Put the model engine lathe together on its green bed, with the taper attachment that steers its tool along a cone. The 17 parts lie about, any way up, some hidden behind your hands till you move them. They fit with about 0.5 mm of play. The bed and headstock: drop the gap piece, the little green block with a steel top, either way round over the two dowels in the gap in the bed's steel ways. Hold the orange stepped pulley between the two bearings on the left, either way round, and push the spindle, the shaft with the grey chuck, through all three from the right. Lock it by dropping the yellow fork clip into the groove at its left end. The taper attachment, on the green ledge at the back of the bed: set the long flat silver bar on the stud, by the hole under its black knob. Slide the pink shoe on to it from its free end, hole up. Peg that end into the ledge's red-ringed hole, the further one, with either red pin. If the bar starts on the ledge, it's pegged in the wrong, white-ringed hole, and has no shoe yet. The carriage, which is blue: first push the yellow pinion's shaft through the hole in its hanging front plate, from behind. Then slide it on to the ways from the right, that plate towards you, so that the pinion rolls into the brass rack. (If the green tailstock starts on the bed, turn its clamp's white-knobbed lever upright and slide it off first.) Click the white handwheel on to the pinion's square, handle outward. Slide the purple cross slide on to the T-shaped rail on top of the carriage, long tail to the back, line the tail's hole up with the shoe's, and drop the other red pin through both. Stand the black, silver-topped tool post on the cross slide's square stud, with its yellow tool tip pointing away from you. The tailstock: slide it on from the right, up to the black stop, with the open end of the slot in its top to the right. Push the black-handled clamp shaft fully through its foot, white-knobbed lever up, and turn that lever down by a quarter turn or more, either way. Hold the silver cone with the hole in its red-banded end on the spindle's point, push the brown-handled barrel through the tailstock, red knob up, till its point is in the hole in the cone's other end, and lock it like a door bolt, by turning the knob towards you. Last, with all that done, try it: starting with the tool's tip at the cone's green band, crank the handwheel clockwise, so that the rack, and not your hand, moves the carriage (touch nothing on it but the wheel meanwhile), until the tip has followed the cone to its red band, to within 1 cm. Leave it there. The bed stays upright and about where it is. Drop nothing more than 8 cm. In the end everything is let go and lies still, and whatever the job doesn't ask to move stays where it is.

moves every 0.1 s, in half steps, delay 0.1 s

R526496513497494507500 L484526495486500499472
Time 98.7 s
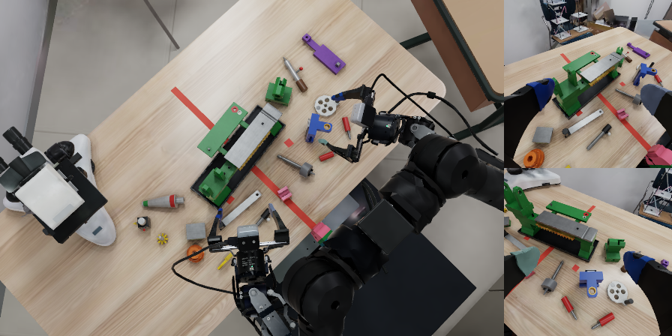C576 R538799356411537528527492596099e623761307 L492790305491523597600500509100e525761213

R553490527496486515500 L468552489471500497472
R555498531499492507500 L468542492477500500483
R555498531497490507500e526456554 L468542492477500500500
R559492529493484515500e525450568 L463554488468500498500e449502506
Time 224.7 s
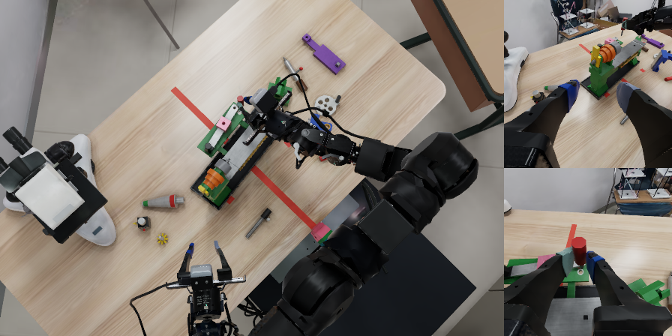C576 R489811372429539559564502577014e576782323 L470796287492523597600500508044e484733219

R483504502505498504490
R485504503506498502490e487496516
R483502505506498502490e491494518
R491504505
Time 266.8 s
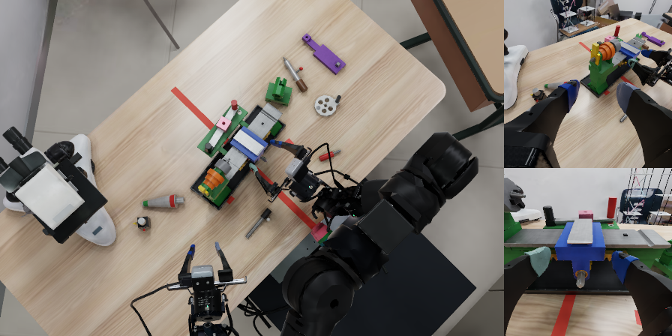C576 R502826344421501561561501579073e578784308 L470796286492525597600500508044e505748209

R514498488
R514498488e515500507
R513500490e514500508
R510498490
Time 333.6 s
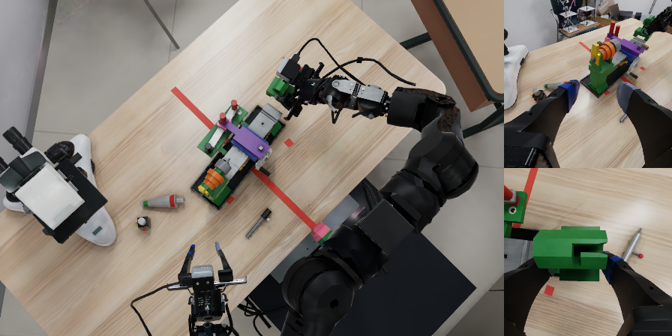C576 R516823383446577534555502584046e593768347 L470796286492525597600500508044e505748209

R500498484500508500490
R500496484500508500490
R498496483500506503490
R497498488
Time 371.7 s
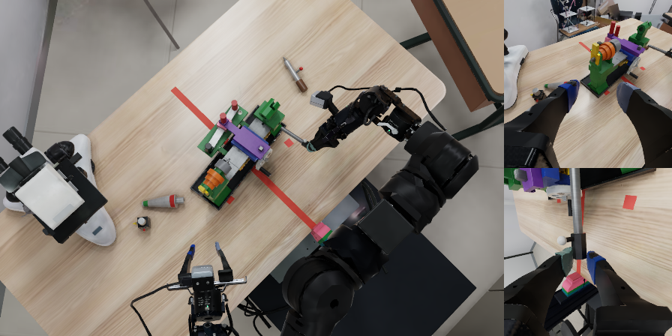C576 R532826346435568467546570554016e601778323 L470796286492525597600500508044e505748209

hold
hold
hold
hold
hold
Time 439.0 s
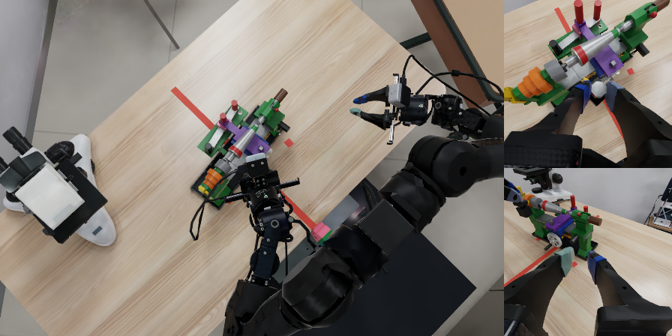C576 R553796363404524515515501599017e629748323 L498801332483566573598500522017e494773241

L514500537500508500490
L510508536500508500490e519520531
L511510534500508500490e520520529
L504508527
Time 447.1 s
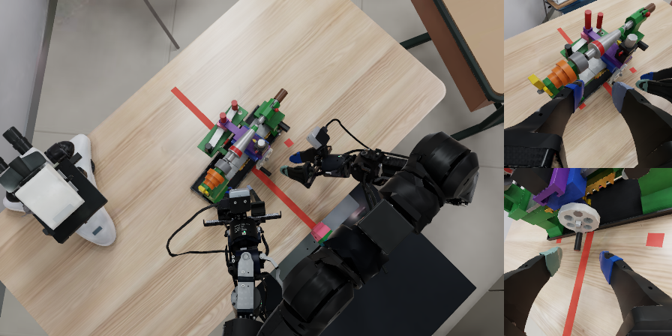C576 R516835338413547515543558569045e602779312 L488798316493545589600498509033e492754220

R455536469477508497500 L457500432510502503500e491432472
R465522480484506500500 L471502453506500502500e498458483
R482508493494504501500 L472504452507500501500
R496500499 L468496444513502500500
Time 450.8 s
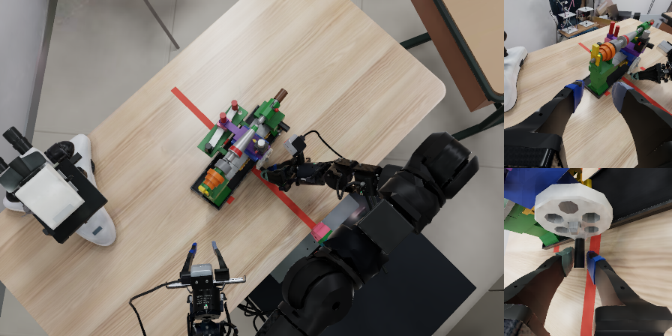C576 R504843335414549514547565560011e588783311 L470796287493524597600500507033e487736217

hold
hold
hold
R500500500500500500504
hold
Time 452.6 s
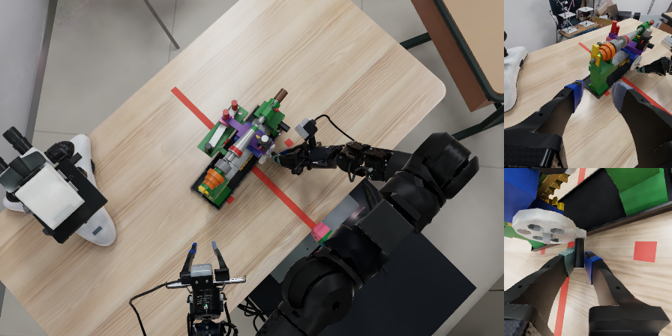C576 R511843345414550513546565561010e592782317 L470796287493524597600500507033e487736217

R518476525
R516472525
R510480516
R504490508
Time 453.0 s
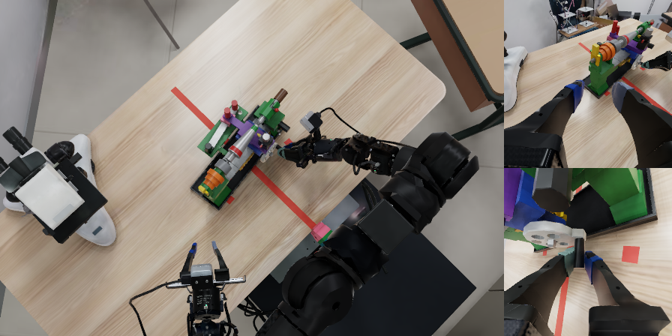C576 R514840349414550513547564561010e595781318 L470796287493524597600500507033e487736217

R500496503
hold
hold
hold
hold
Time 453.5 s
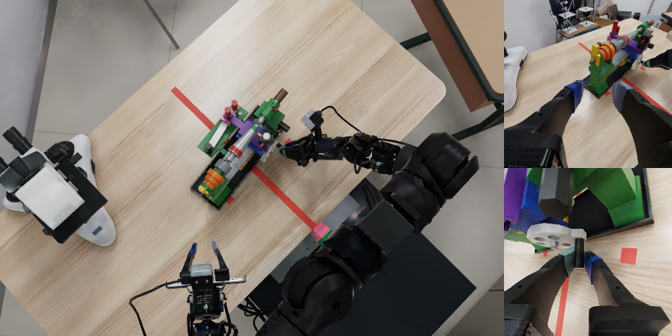C576 R515839349414550513547565560010e596781318 L470796287493524597600500507033e487736217

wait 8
R495508493
R490518487
R486524479
R483522473
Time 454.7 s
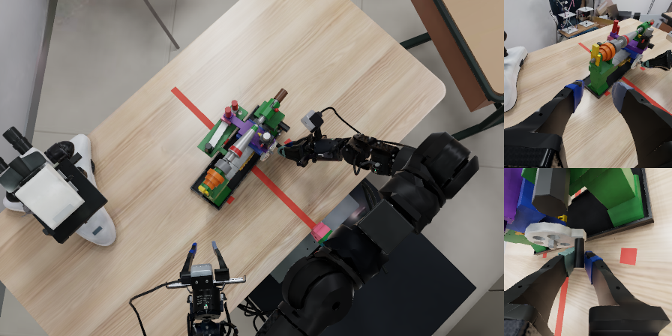C576 R514841348414549515547565560010e595781318 L470796287493524597600500507033e487736217

R482518475
R483514476
R485512480
R491508485
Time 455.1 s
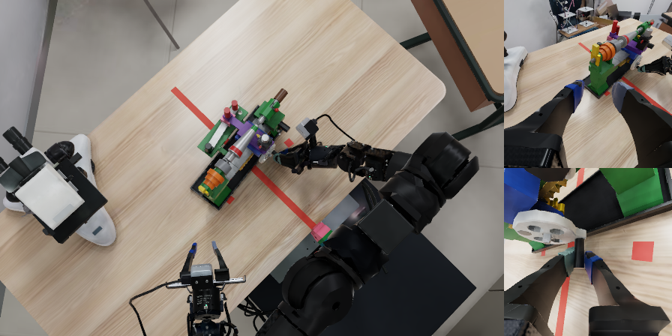C576 R511843345414549514547565560010e592782316 L470796287493524597600500507033e487736217

R492506488
R491506485
R488506483
R488506483
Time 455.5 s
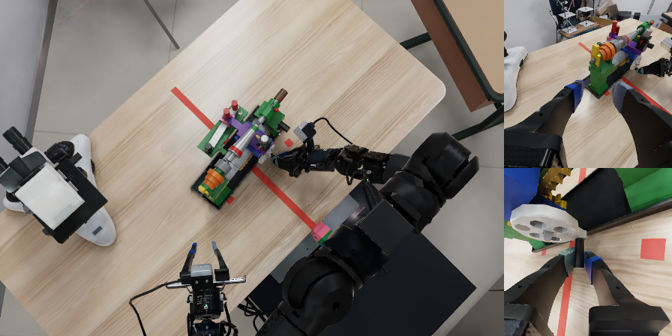C576 R510844343414549514547565560010e591782316 L470796287493524597600500507033e487736217

R490506487
R495504491
R498504493
R498502496
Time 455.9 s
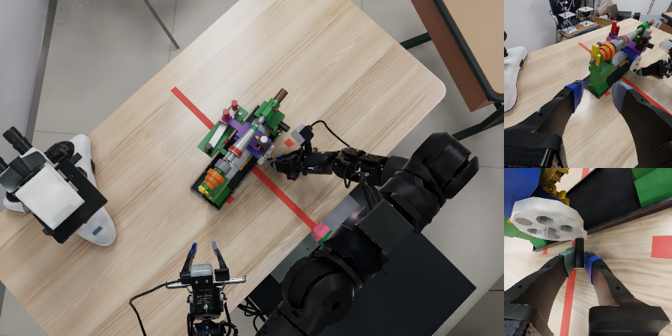C576 R509844342414549514547565560010e590783315 L470796287493524597600500507033e487736217

R498502496
R498502496
R498502496
R498502496
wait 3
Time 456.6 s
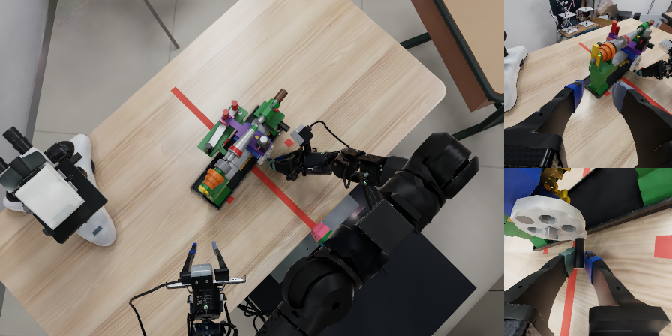C576 R508844341414549513547565560010e589783315 L470796287493524597600500507033e487736217

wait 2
R492500488
R483498476
R477494468
R475488470
R478484470
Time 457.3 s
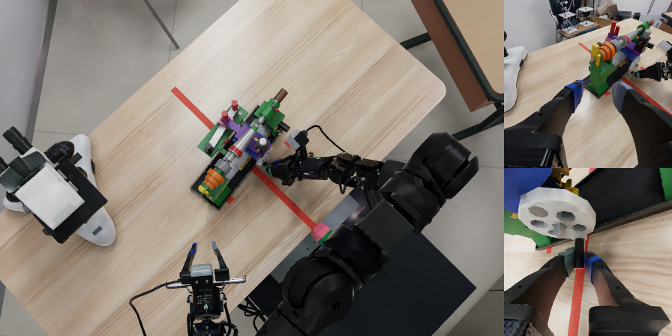C576 R505844337414550514547564560010e588783313 L470796287493524597600500507033e487736217

R480478471
R481474472
R483472476
R485470480e510498500
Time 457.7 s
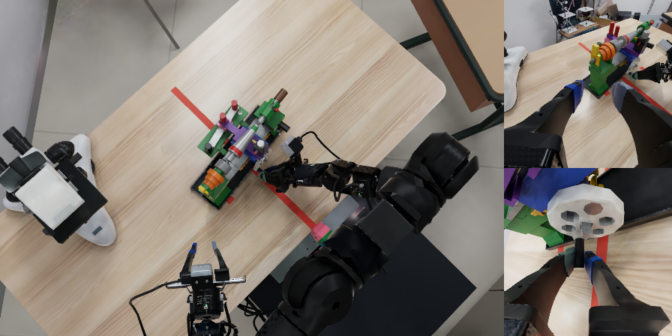C576 R501840332414550514547564560010e588783310 L470796287493524597600500507033e487736217

R488468483e513498503
R492466488
R497466495
R501466498
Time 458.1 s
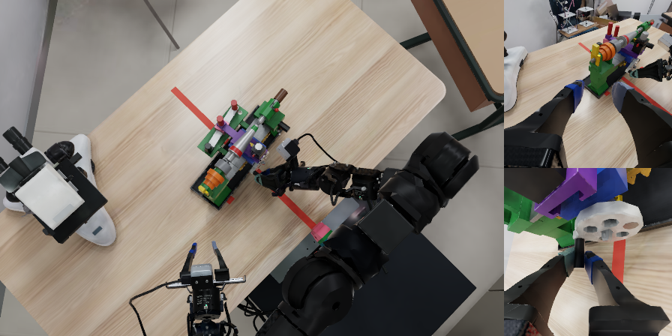C576 R499834330415550514548564560010e590783310 L470796287493524597600500507033e487736217

R503466503
R508472509
R512476514
R516484518
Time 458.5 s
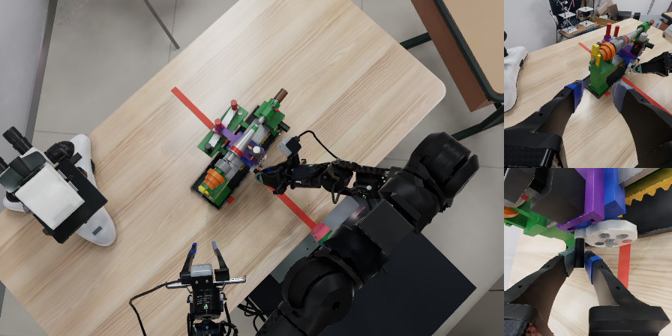C576 R500829331414550513547564561010e593782310 L470796287493524597600500507033e487736217

R517490521
R518502522
R518510522
R517520521
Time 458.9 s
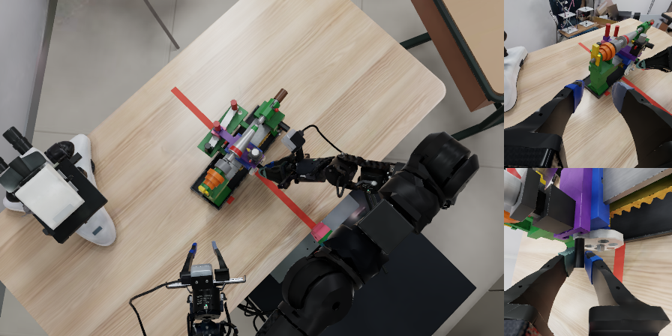C576 R502828333413548512545565561010e595781311 L470796287493524597600500507033e487736217

R517530521
R518540519501504493500
R520546523502506488500
R523550526501510486500
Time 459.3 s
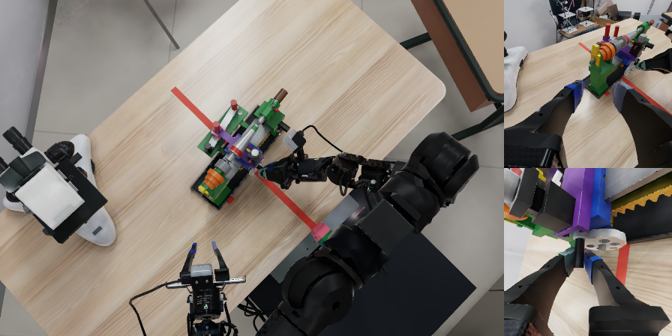C576 R501828332410543508538569561010e594782312 L470796287493524597600500507033e487736217

R525550530503512484500
R525546533504512485500
R524542534506512487500
R524538534504514488500
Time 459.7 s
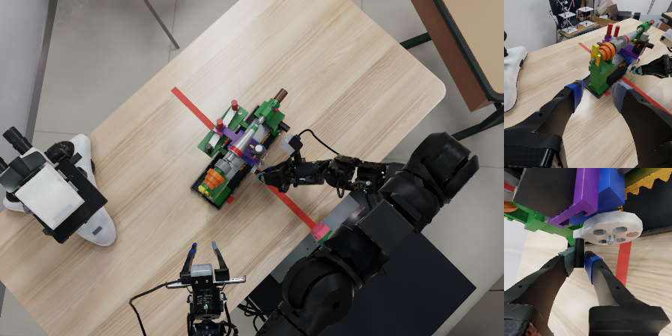C576 R500833330411545506539569561010e592782312 L470796287493524597600500507033e487736217

R524532534504512488500
R524526534505512491500
R521518535506512492500
R519516533505510494500
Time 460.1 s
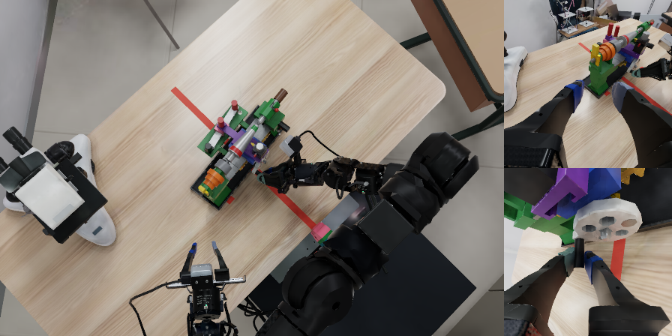C576 R501836330412546508541568561010e591782312 L470796287493524597600500507033e487736217

R519514533503510493500
R521514532503510493500
R519512531505510494500
R518510532504510495500
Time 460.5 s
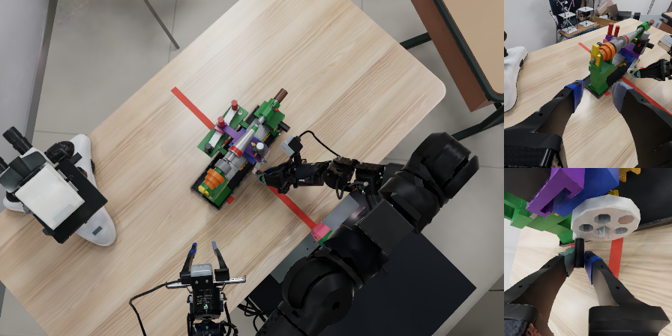C576 R501836331412547508542567561010e591782312 L470796287493524597600500507033e487736217

R518510532504510495500
R518510532505510494500
R518510532504510495500
R518510532504510495500
R518508532504510495500
R516508531504510495500
R516508531504510495500
R516508531504510495500
R516508531504510495500
R515508530504510495500
R515508530504510495500
R515508530504510495500
R515506530504510495500
R515506530504510495500
R515506530505510497500
R515506530505508497500
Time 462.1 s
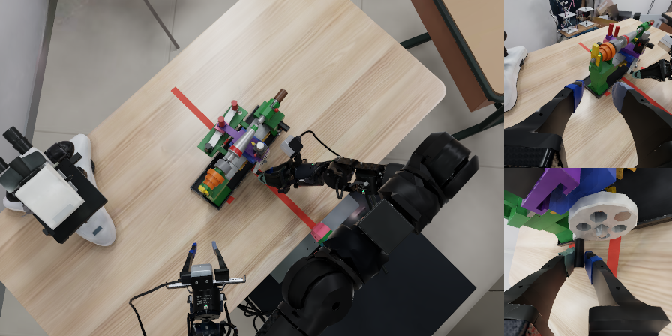C576 R502837331413548508543567561010e591782312 L470796287493524597600500507033e487736217

R513504528504508498500
R513504528504508498500
R512504530504510498500
R512504530504510498500
R513512528505510497500
R513520528505510497500
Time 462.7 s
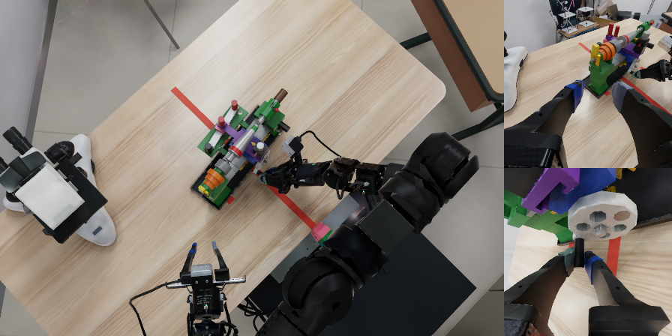C576 R502837331413548508543567561010e591782312 L470796287493524597600500507033e487736217

R514524527503508497500
R503508518
R496500505
R496502502
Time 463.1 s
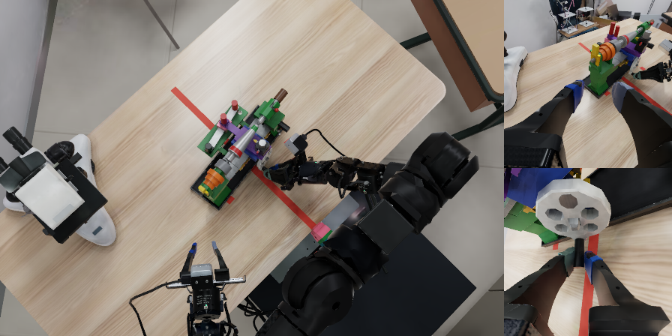C576 R505842335415551513548564560010e590783313 L470796287493524597600500507033e487736217

R497504503
R496504502
R494500498
R495498496
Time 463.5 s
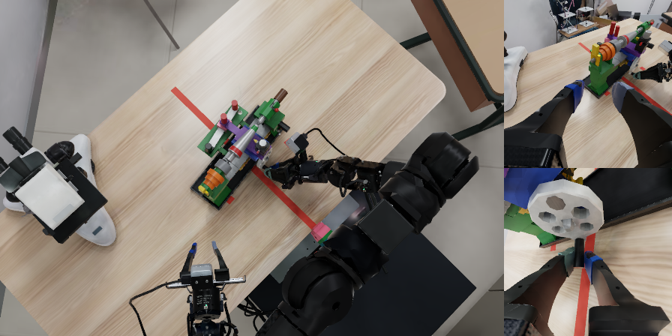C576 R505843336414550514547564560010e590783314 L470796287493524597600500507033e487736217

R495498493
R495498493
R495496493
R495496493
R494496495
R495498496
R495498496
R497498497
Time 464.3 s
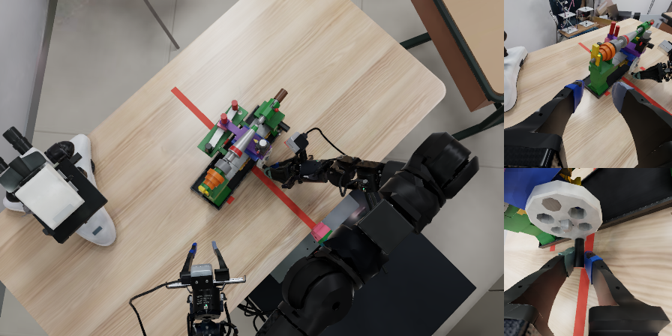C576 R505843336414550513547564560010e590783314 L470796287493525597600500507033e487736217

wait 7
R492492488
R483486479
R479476472
R479472472
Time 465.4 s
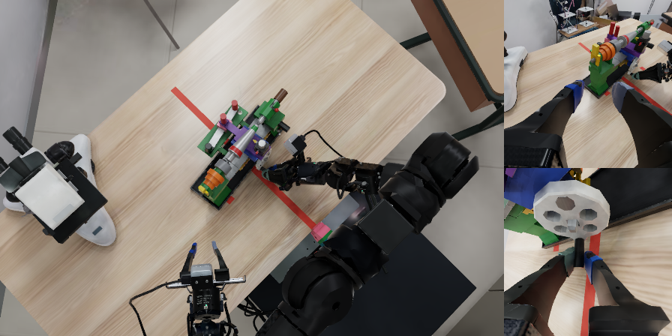C576 R503841333415550513547565559010e590783312 L470796287493525597600500507033e487736217

R483470479
R487468482
R492466488
R493466492
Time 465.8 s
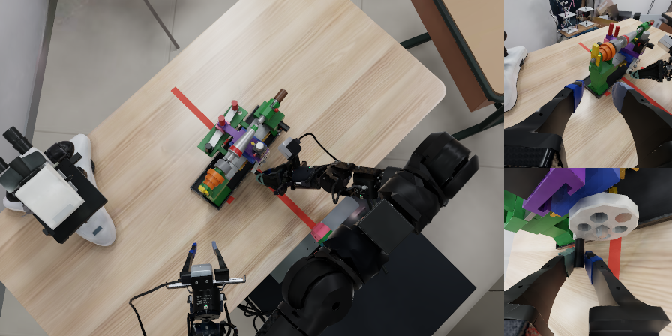C576 R500835330415550513548565559010e591783310 L470796287493525597600500507033e487736217

R500468500
R503468505e518496512
R510474513e520494516
R512478517
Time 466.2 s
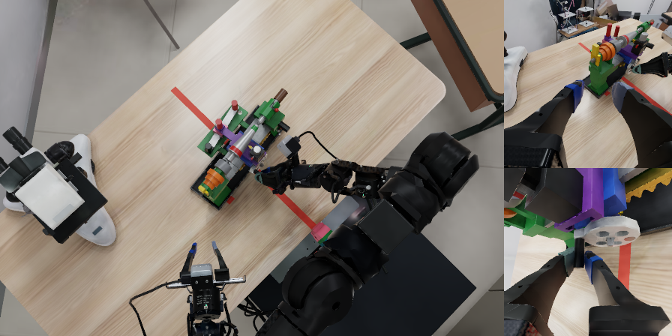C576 R500830331414550513547565559010e593782311 L470796287493525597600500507033e487736217

R515486523
R518494525
R520506526
R520516526
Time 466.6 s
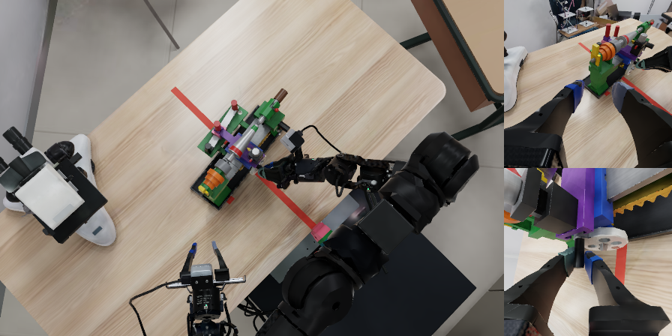C576 R502827333413549511545566560010e595781313 L470796287493525597600500507033e487736217

R517526524
R517532521504504495500
R518536522505506491500
R518540525504508488500
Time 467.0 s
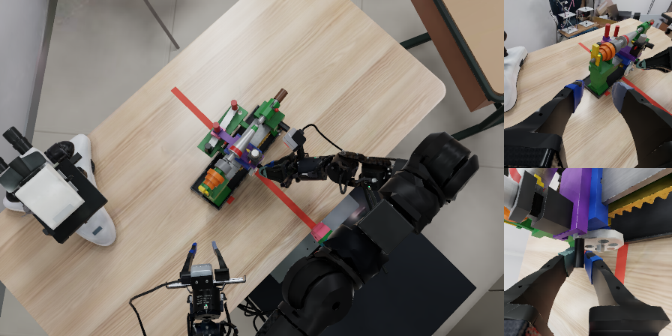C576 R501828333411544508540569561010e595781314 L470796287493525597600500507033e487736217

R520544526504510488500
R522546530506512487500
R525546533507512485500
R527540537507512485500
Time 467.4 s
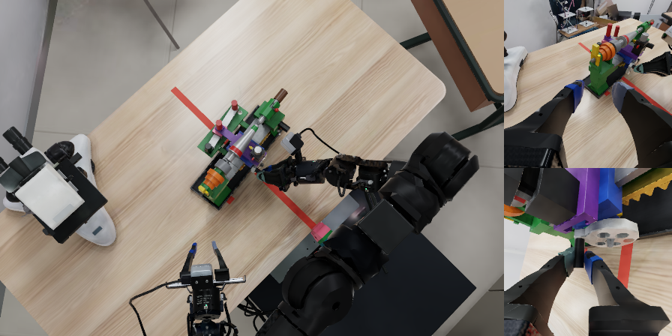C576 R500831330410544506539570560010e593782313 L470796287493525597600500507033e487736217

R528534538506512487500
R527528540506512487500
R527528540507512488500
R527526540507512488500
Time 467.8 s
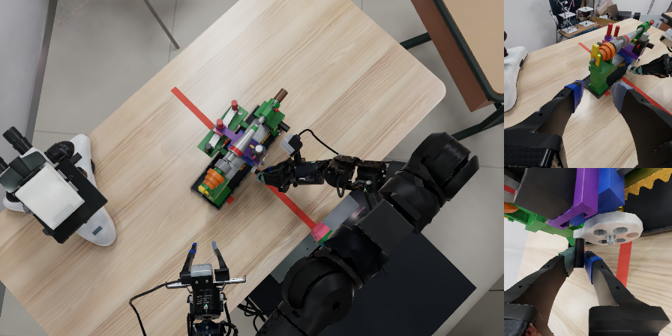C576 R500832330411544506539570560010e592782313 L470796287493525597600500507033e487736217

R527526540507514488500
R527526540507514488500
R527526540507512488500
R527524540507512488500
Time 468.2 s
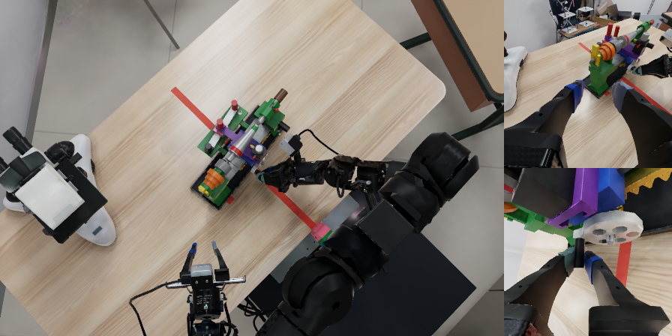C576 R500832330411545506539570561010e593782314 L470796287493525597600500507033e487736217

R527524540507512488500
R527524540507512488500
R527524540507512488500
R527524540507512488500
R527524540507512488500
R500500500500500500500
hold
R502502504
R503502505
R503504505
R505492507
R507482511
R512478514
R515480520
R517488524
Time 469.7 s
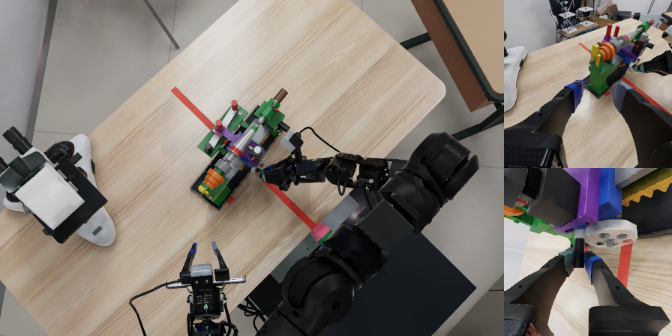C576 R501829331411545505539570561010e594782314 L470796287493525597600500507033e487736217

R518496525
R518508525
R518514525
R517524521
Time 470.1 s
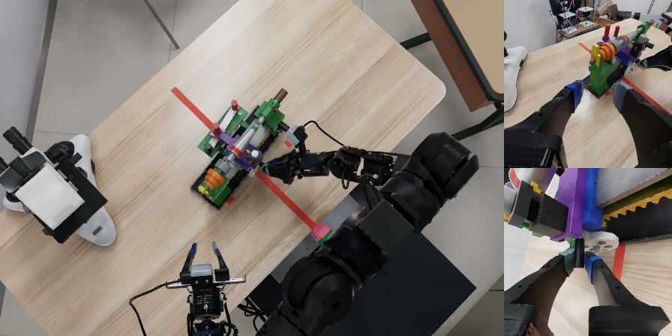C576 R503828335410544506538570561010e596781316 L470796287493525597600500507033e487736217

R515530517
R512534514
R510534510501502493500
R505524504
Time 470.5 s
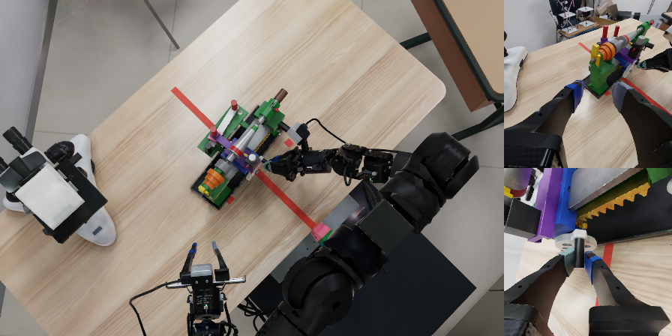C576 R505832337411545506539569561010e595781317 L470796287493525597600500507033e487736217

R502522501
R501522498
R501520498
R501520498
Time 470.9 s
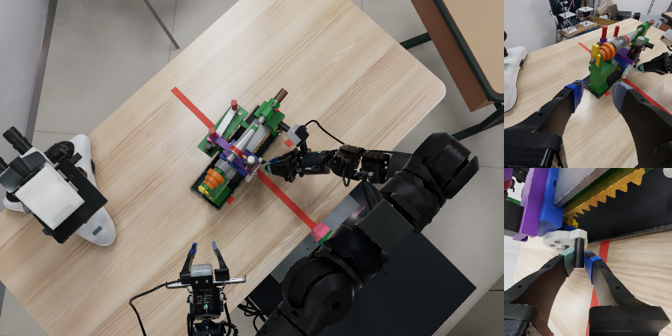C576 R504835337411545506539569560010e593782317 L470796287493525597600500507033e487736217

R501516498
R503510500
R504506501
R504506501
